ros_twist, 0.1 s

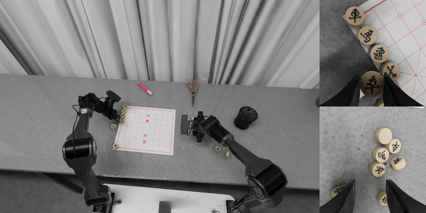R 335 -115 71, 39 5 -92, 92 -3 39, 36. L 400 312 45, 24 -30 -92, -62 -78 9, 25. Camera -116 43 905, 56 3 -82, 6 -100 0

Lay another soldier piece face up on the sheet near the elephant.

right_twist: {linear: {x: -0.027, y: -0.017, z: 0.000}, angular: {x: -0.11, y: 0.16, z: 0.05}}
right_gripper: {position: 0.036}
left_twist: {linear: {x: 0.006, y: 0.025, z: -0.002}, angular: {x: 0.09, y: -0.01, z: -0.02}}
left_gripper: {position: 0.018}
